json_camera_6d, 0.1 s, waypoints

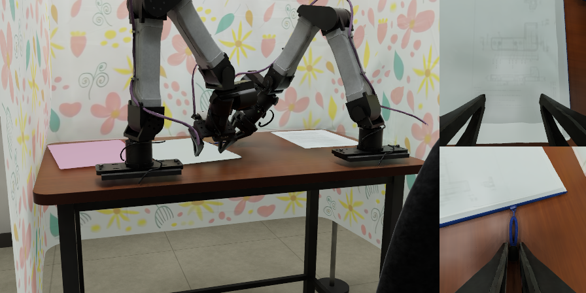R 31 -26 1513, -67 72 19, -12 -35 93, 14. L -31 12 1324, -21 75 63, 89 -12 43, 69. Camera 299, 0 -98 -20
{"right": {"position": [0.031, -0.026, 1.513], "rotation": [-0.736, -0.596, -0.320, -0.117, -0.354, 0.928], "gripper": 0.014}, "left": {"position": [-0.031, 0.012, 1.324], "rotation": [-0.398, -0.652, 0.646, 0.893, -0.115, 0.434], "gripper": 0.069}}

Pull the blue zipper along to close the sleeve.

{"right": {"position": [0.001, -0.044, 1.550], "rotation": [-0.694, -0.627, -0.355, -0.120, -0.385, 0.915], "gripper": 0.011}, "left": {"position": [-0.035, 0.021, 1.319], "rotation": [-0.392, -0.617, 0.683, 0.895, -0.085, 0.437], "gripper": 0.070}}
